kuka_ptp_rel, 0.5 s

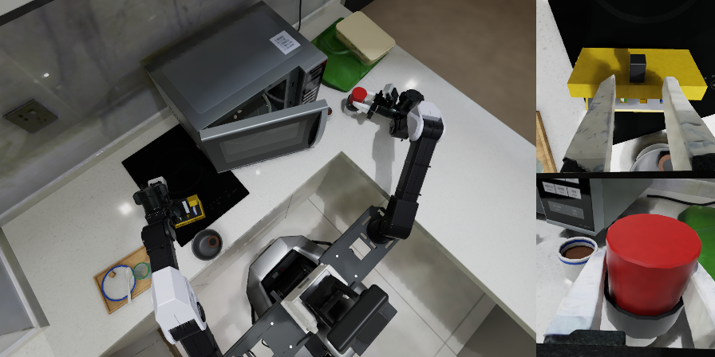R joints -54 149 -67 -72 73 -9, 412 -620 95, 95 33 -3, 33 -95 0, 56. L joints -19 140 -123 41 -4 0, 512 158 133, 51 -20 -84, -36 -93 0, 35. Camera 164 69 926, 26 -23 -94, -66 -75 0

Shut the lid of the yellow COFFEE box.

R: PTP_REL {A1 -0.03, A2 0.82, A3 -0.05, A4 -0.67, A5 0.05, A6 -0.03}
R: GRIP(16.1)
L: GRIP(33.8)
